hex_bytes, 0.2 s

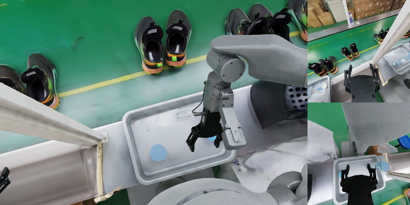R 147 736 42, -5 73 -68, -96 -21 -15, 70. L -380 602 -29, 6 58 81, 99 3 -10, 70. Camera 942, 0 98 22, 100 0 0

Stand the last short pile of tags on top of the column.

7B17868838F879E7FE000800800800800800800000
